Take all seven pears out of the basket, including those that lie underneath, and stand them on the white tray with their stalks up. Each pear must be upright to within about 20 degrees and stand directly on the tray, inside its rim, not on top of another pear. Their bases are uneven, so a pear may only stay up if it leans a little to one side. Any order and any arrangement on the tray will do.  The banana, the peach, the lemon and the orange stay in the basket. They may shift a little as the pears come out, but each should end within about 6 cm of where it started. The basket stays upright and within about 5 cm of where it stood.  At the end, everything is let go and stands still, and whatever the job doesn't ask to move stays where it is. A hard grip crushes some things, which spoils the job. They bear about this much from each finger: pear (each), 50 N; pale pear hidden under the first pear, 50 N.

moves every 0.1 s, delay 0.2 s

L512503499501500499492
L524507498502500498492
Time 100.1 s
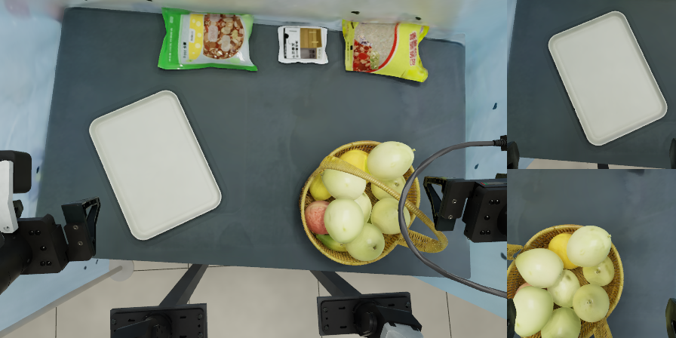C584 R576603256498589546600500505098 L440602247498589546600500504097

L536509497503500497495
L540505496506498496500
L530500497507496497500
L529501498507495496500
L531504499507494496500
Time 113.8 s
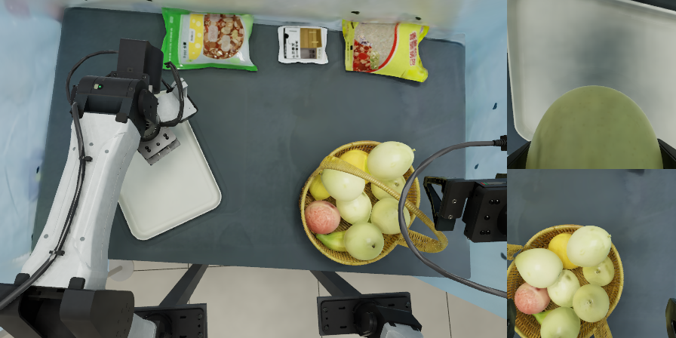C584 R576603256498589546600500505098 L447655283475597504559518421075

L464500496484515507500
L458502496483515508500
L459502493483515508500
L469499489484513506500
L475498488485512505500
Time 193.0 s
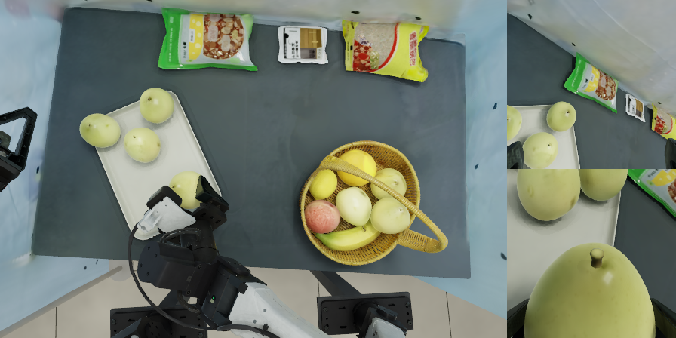C584 R471652254472559576575465555073 L428596272523553582578440517092

R445487504504496522500
R445486504504495522500
R443483504504495523500
R442483504504495523500
R444486502504495522500
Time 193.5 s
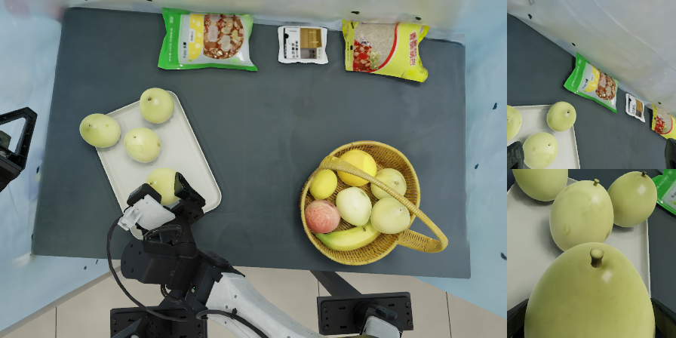C584 R455656257463550578580475555073 L428596272523553582578440517092

R449486500503494521500
R453485500503494520500
R462482499502495518500
R464482498502495517500
R465483497502495516500
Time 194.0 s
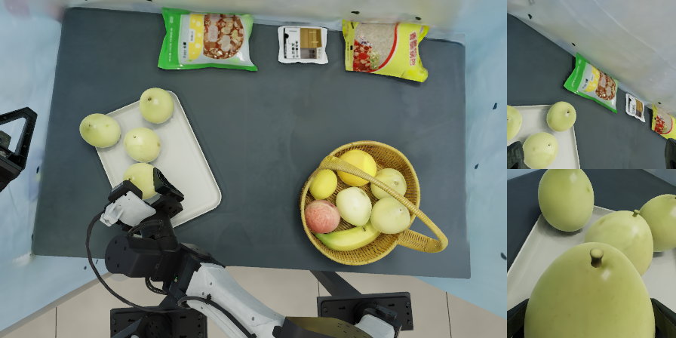C584 R446658259457544579582482555073 L428596272523553582578440517092

R465485497502494516500
R469487496502494514500
R471488496502494513500
R471488496502494513500
R471489496502494514500
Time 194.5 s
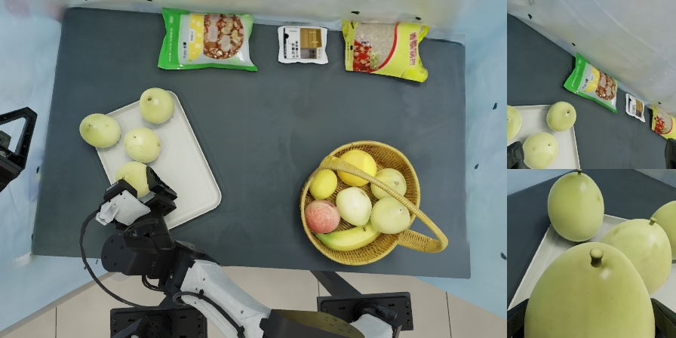C584 R442660259455541579582485555073 L428596272523553582578440517092

R472489495502494513500
R473487495501494512500
R474484495501494512500
R475481495501494512500
R476481494501494512500
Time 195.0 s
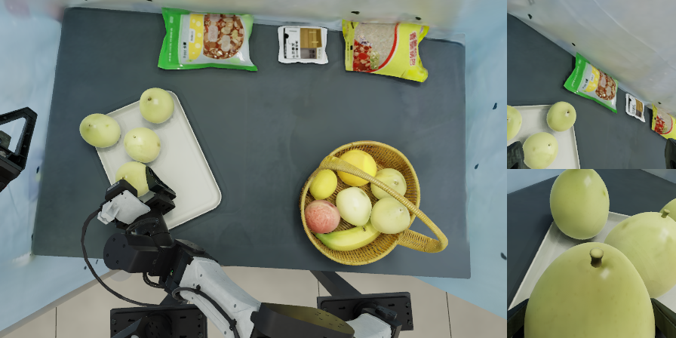C584 R441662260454540579582485555073 L428596272523553582578440517092

R476482494501494511500
R476483494501494511500
R479484495501495510500
R486489497501497508500
R493495499500498504500
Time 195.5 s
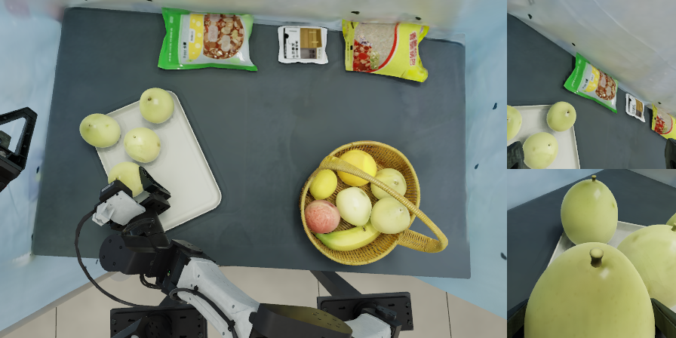C584 R436658258448536578581491558073 L428596272523553582578440517092

R498499501
hold
R501500502
R501500502
R501500502
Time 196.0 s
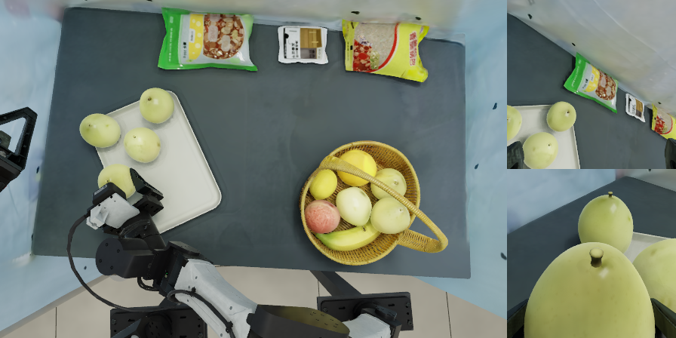C584 R434657258446534577580494559073 L428596272523553582578440517092

R502500502
R502500502
R502501502
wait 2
R502503500501501499500
R503506499502501498500
R503507499502501497500
R505509500502501497500
R506510500503501496500
R506510500503501496500
R507512500503501496500
R508515500503501496500
R508515499502501496500
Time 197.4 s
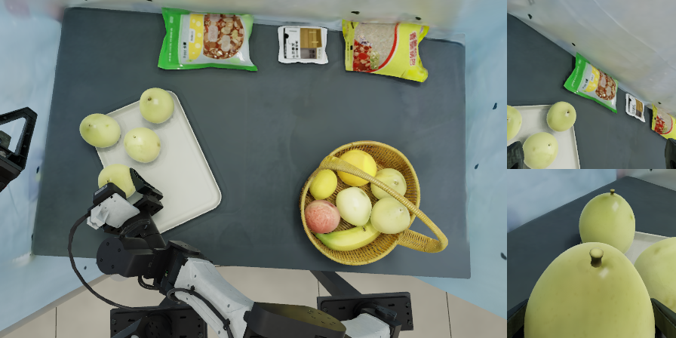C584 R434659258446534577580493559073 L428596272523553582578440517092

R509517499502502495500
R510518499502502495500
R510518499502502495500
R511519499502502495500
R511519498502502496500
